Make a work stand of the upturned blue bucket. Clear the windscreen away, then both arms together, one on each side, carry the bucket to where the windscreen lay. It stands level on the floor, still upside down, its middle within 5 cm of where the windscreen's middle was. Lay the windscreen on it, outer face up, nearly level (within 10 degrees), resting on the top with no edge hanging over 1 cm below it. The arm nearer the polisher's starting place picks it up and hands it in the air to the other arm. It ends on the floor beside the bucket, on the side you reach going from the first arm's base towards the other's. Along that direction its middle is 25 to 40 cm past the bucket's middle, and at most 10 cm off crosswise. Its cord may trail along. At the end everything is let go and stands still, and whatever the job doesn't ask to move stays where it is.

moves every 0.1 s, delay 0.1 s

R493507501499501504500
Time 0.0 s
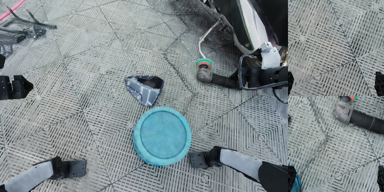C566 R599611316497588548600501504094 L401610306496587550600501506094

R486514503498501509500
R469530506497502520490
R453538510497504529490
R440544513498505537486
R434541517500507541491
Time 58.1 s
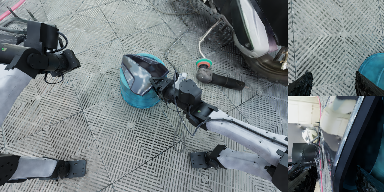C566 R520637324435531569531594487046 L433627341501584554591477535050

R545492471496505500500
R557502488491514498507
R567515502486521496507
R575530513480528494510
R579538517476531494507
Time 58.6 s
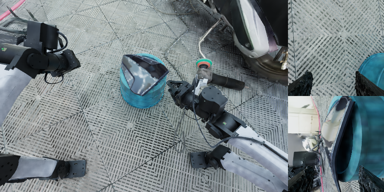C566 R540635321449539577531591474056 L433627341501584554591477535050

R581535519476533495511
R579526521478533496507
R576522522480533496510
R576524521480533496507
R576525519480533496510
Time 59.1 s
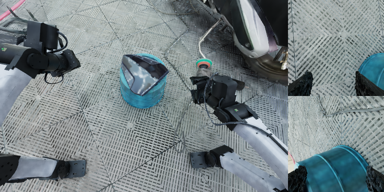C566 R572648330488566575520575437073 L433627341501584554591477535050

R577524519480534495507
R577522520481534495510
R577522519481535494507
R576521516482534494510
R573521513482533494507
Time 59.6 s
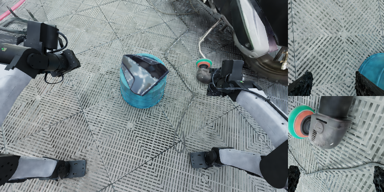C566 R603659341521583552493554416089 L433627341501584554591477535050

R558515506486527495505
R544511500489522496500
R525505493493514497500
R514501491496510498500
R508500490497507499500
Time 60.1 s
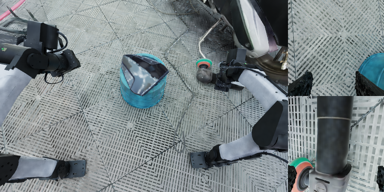C566 R618664345534587535477544413093 L433627341501584554591477535050

R506499492498506500500
R506499493499505500500
R506499494499505500500
R505499495499504500500
R504499496499503500500
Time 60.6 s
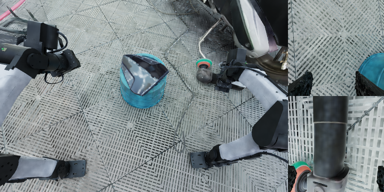C566 R619664343536588532474543413093 L433627341501584554591477535050

R502499498
hold
hold
hold
hold
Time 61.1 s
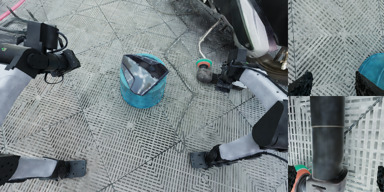C566 R619664343536588531473542413093 L433627341501584554591477535050

R503503503501500499500
R505506506501501498500
R513515512502502497500
R519523518504503496500
R522528523506503495500
R523530525506503495500
R520531523505501496500
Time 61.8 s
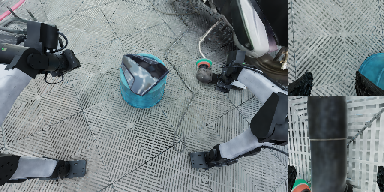C566 R626671347541586530470544415093 L433627341501584554591477535050

R518532520504499497500
R515526518504498497500
R512522517504497498500
R507516514503497498500
R505512512503497499500
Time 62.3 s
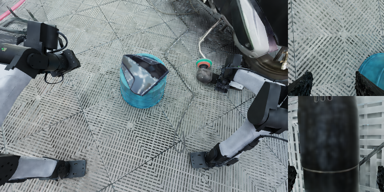C566 R632682351543585529468545416093 L433627341501584554591477535050

R502507510503497499500
R501503509503497499500
R500502508503497499460
R499503507502497499460
R499503507502497499460
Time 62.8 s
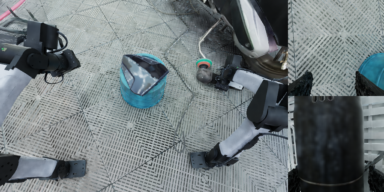C566 R633683352543585530469546417069 L433627341501584554591477535050

R499503506502497500460
R499503506502497500460
R499503506502497500460
R498501505502497500490
R497498504502497500490
R493490501502497500490
R490482498502497500490
R482472492502497500490
R477462485502497500490
R471452481502497499490
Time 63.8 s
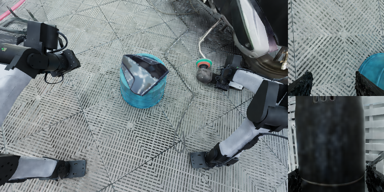C566 R632683350543585530468545417069 L433627341501584554591477535051

R467443479503497499490
R473442487505497498490
R481440496510498497490
R492443507514499496490
R499446513516500496490
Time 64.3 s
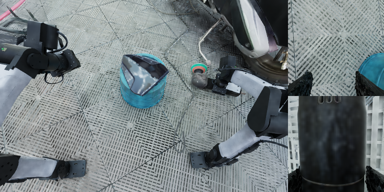C566 R622679340539590519469532411068 L433627341501584554591477535051

R501449516517500495490
R501449517517500495490
R501449517517500495490
R501449517517500495490
R502450517517500495490
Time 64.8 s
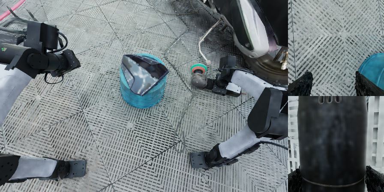C566 R621678340539590519469532410068 L433627341501584554591477535051

R503453517517500496490
R505459517516501496490
R506466517515502497490
R504473517513502499490
R503481516511501500490
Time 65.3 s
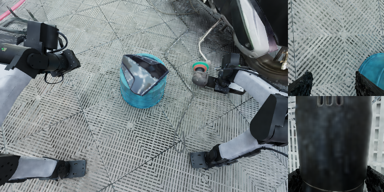C566 R621671340542587524472538412067 L433627341501584554591477535051

R501488515509501500490
R500491515508501500490
R500493514507501500490
R501493512506501500490
R501494509505501501490
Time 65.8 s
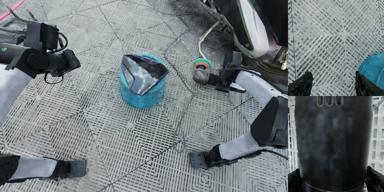C566 R622668342543586529472543414067 L433627341501584554591477535051

R500496507504501501490
R499496505503500501490
R499497504
R499497503
R499498503
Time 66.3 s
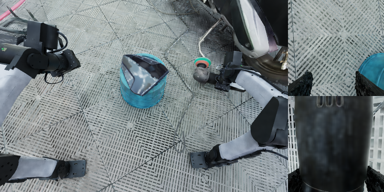C566 R622668343543585530472545415067 L433627341501584554591477535051

R499498503
R499498502
R499498502
R500498502
R500498502
R500498501
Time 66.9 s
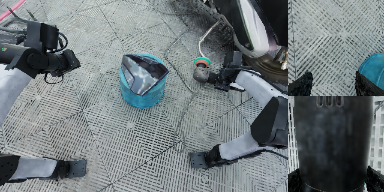C566 R621668343542585531472545415067 L433627341501584554591477535051

R500498501
R501498501
R500498501
R500498501
R498495498501498500490 L501499499501501500500
R496491495502496501490 L502498497502502499500
R490484487505490502490 L505496495505505498500
R485481479506485503490 L508494492507508497500
R478479468506477504490 L512487487511513496505
R473481462505472504490 L515478486516516495505
R468483461506467505490 L518475486519518494506
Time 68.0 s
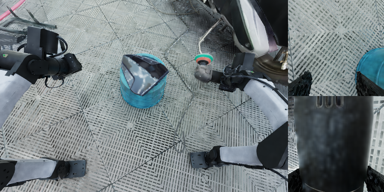C566 R617652337534580550484557420067 L436628337508582556592472527055

R464484463507465505490 L520475487520519494500
R459485466508462506490 L521476489519519494500
R455485469508460506490 L521476490519519494500
R449485473509458507490 L521476489520520494505
R445485475510456507490 L520476488520520494505
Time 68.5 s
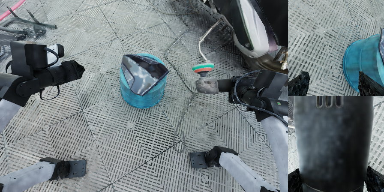C566 R608635320515569570512569429067 L442623331528570566592461502060

R440484477512455508490 L520475487521520494505
R437484478512453509490 L520473487521520493500
R434483480513452509490 L521474486521520493505
R432481481514451510490 L521474486521520493500
R430477481515450510490 L521474485522520494500
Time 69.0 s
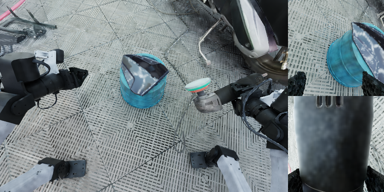C566 R594623307488555582539579453067 L448618325548555569586455476067

R428471480517449511490 L521473484522521494500
R426466479518448511490 L521472483522521493505
R425461478519448512490 L521472483522521493505
R424457477521448513490 L521473481522521493505
R422456475521447513490 L521473480523521493500
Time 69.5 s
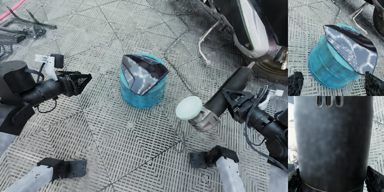C566 R578614300459540582554583487067 L454613320565539565575453453072

R423455476522448512490 L520473479523520493505
R426458478522450511490 L520473478523520494500
R430463483521453511490 L519472477523520494500
R433469488519457509490 L519473477523520494500
R435477495519461507490 L519474476523520493505
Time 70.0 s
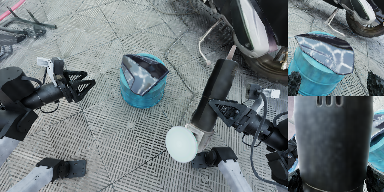C566 R551593286417509555541576550067 L461607314582519554557458429077

R436480500520465506490 L518475475523520493505
R435484509521469505490 L519475473523520493505
R433487513524472505490 L518475472522520493500
R432488514527474506490 L518476472521520493505
R431487513530476507490 L519479472520521493500
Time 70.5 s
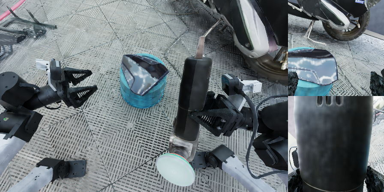C566 R527584281401495514508560580067 L467600308593501538537473411085

R432482507534476510490 L520483473518521493500
R433474501537475513490 L519486474517520493500
R438467498539476517490 L518486474517519494505
R444466497539478519490 L516485473517519494505
R455473498533482517490 L513487475515516494505
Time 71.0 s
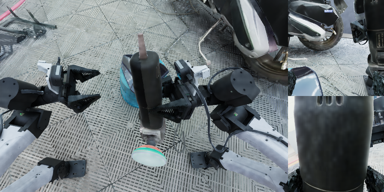C566 R503579282403488480477531592067 L474594301598488514513489401091

R462484500527486514490 L511490478513514495500
R472496504518492509490 L508493481510511496500
R476506509511496505490 L506495485507509497500
R479513515505500502490 L504498489504505498500
R478516520501503500490 L502499492502503499500
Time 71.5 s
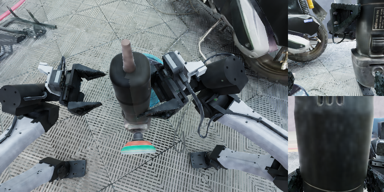C566 R498570277411484458457502590067 L477591296598482498499502400093

R476518524498506500490 L502500494
R475519527496507499490 L501501496
R474520529495508499490 L501502497
R473520530494509498490 L501502497
R474520530493509498490 L501502498
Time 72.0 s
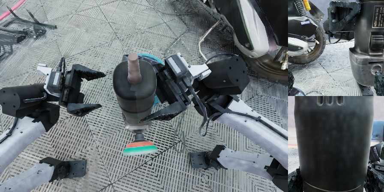C566 R498570276412485455455497589067 L477590295598482497498504400093

R479516526493509498490 L501503499
R486509521494508499490 L500503499
R493502513496507500490
R498498506498504500490
R501498501
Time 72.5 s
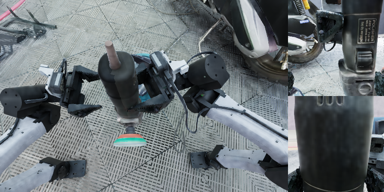C566 R492575283408484463462503593067 L477591294598482497497502400093

R502498498
R503498496
R503497495
R503496495
R503496495
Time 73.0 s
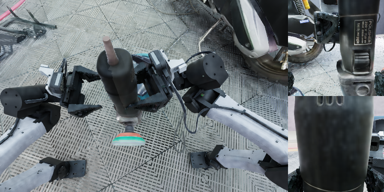C566 R492576284408484465463505593067 L477591294598482497497502400093

R503497495 L500498500
R503497496
R503497496
R503497496 L503499495500503499500
R503497496 L505499490499506499500
R503497497 L513499483499510500500
R502496497 L520501479498512500500
R502496498 L527502483497511501500
R502496498 L531501489497507501500
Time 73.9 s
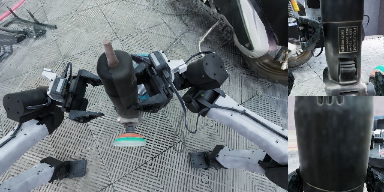C566 R492576283408485463462505592067 L483590285597480484485503401093

R502496499 L533499498497502502500
R502496499 L534495505
R502496499 L530493510499496501500
R502496499 L526494511500495500500
R502496499 L519498512500496501500
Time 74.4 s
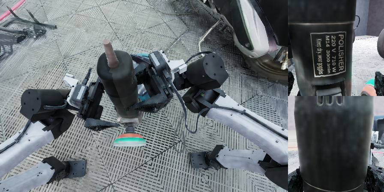C566 R492576283408485463462504592067 L494588280596480480479500402093

R501497499 L515500513500496501500
R501498500 L510501513500497501500
L507500511
L505499510501498501460
L505498509501498501460
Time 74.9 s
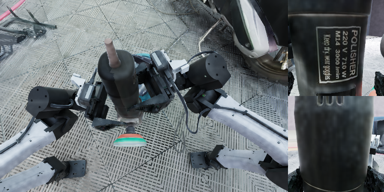C566 R492575283409484463462504592067 L497589282597481483482499402074

L505498508502499500460
L504499504502501501460
L504499504502501501460
R498502501 L502500503502500501460
R497503500 L501501502
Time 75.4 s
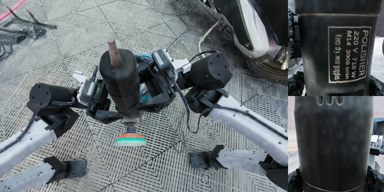C566 R493574283408484463462502593067 L498588283597481483482499402067

R497504500 L501501501
R497504500 L501501501
R497504500 L501501501
R497504500 L501502501
R496504501 L500502501
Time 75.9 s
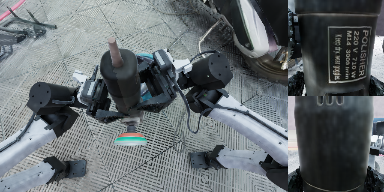C566 R493574283408484463462502593067 L498588283597482483482500402067

R497504501
R497504501 L500502501
R497504501
R497504501 L500502501
R497503501
R497503501
R497503501
R497503501
R497503501
R497503501
R497503501
R497503501
R497503501 L502501501500500500514
R497503501 L504501500500500500508
R497503501 L506501500500500500507
R500503504 L505497500
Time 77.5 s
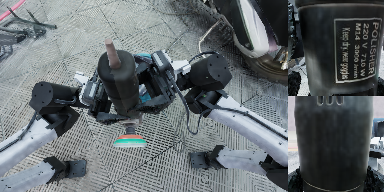C566 R492574281409484462461504592067 L499589282596482480481504402076

R501502505 L503496504496498499460
R501502505 L502497504495498500460
R500501504 L501497507494496499460
R500502504 L501497507494496499460
R500501504 L501497507494496500460
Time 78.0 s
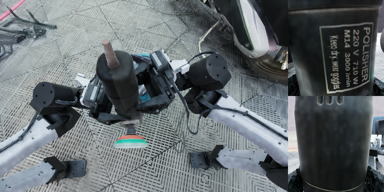C566 R492574282409484462461505592067 L499589281596483479479505402068

R500501503 L501497507494497500490
R500501503 L501497507494497500490
R500501503 L501497506495497499490
R500501502 L501497506495497499490
L501497506495497500490
L500497505496497500490
L500498503
L500497503
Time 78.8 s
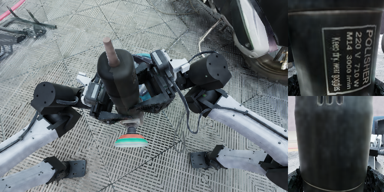C566 R493574283408484463462505592067 L500589282597482481481502402068

L500497503
L499497503
L499497502
L499497502
L499497502
L499497502
L499497502
L499497501
L499497501
L499497501
L499497501
R499503500500500500490 L499496501501499498490
R499504500499500499490 L498494500
R498509501497501496490 L498492499503499496490
R497513502495501494490 L497489498505499495490
R497515503494501493490 L497488498505499495490
R497517503494501491490 L496487497506499494490
R496518503493501491527 L496486497507499494490
R496518503493501491527 L496485496507499493490
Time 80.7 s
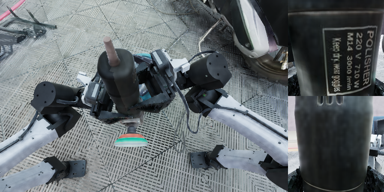C566 R493574283408484464463503593071 L500589283597482482482501402067

R496521503491500489522 L495482494509499492490
R493547500484493480500 L489466483520502487490
R493555491485487477500 L483449475526503483490
R494556487485484476500 L481441473530504481490
R499557489485484476500 L480440473530504480490
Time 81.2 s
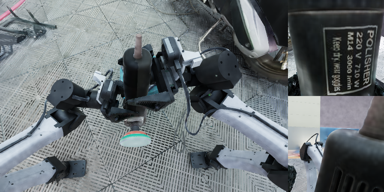C566 R493566288406475477477496597094 L504599287599490487486484402067

R504557490485484476500 L480440473530504480490
R517556497485485477500 L480440473530504480490
R528556503485485477500 L480440473530504480490
R537555516484490478500 L480440472531504480490
R537558525482493478500 L480440471532504480490
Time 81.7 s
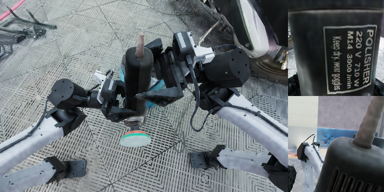C566 R502562292406474480482489598094 L504599288599490488486481403067

R532561537480497478500 L480440471533504480490
R525568550475500478500 L482441469534505480490
R513574549471499477500 L485442466534505481490
R504577543468496476500 L486444467533506481490
R493581533465491475500 L488449473531504482490
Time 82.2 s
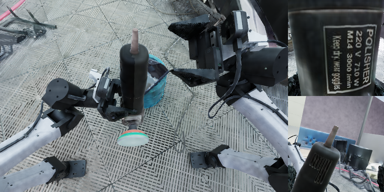C566 R519556302405468493501475597094 L501595286598487487485486402067

R487582527464489475500 L491457482527502483490
R484583524463487475500 L494466490521499486490
R484583523463487475500 L496474497515497488490
R484583523463487475500 L498482501510496490490
R483584524462487475500 L499487502507497492490
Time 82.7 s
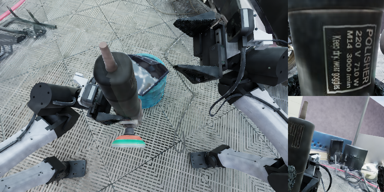C566 R520556304405469494502475597094 L498586281596480478479507402067

R484580522464488476500 L499491503504497494490
R487567514469489479500 L501494505502497496490
R492549505475490482500 L502498507499497498490
R495535500481492486500 L503501508497497499490
R496527500485494489500 L503502508497497499490
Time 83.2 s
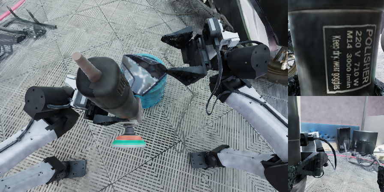C566 R517571309402480492493496600094 L498583280595477477480514403067

R496522501487496491500 L502502507497497500490
R497516502489497493500 L502503506497498500490
R498511502491499495500 L502504505
R498507503493500497500 L502505503
R499505503495500498500 L502505502
